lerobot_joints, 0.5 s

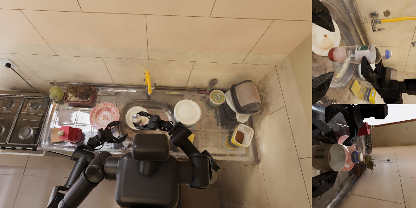R joints -3 -25 36 -131 -13 36 30, 333 129 193, 27 93 -26, 96 -28 0, 60. L joints 53 37 19 -129 25 -2 -43, 285 186 136, 55 -78 -30, -81 -58 1, 94. Camera -27 -31 1337, 38 2 -92, 5 -100 0
{"right_j1.pos": -3.2, "right_j2.pos": -25.4, "right_j3.pos": 35.9, "right_j4.pos": -131.5, "right_j5.pos": -13.4, "right_j6.pos": 35.6, "right_j7.pos": 29.7, "right_grip.pos": 64, "left_j1.pos": 52.5, "left_j2.pos": 36.5, "left_j3.pos": 19.5, "left_j4.pos": -128.6, "left_j5.pos": 25.0, "left_j6.pos": -2.0, "left_j7.pos": -42.5, "left_grip.pos": 100}

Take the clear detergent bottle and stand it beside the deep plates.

{"right_j1.pos": -3.2, "right_j2.pos": -25.4, "right_j3.pos": 36.0, "right_j4.pos": -131.6, "right_j5.pos": -13.4, "right_j6.pos": 35.6, "right_j7.pos": 29.6, "right_grip.pos": 21, "left_j1.pos": 50.0, "left_j2.pos": 37.6, "left_j3.pos": 17.3, "left_j4.pos": -128.9, "left_j5.pos": 24.0, "left_j6.pos": -0.6, "left_j7.pos": -42.0, "left_grip.pos": 100}
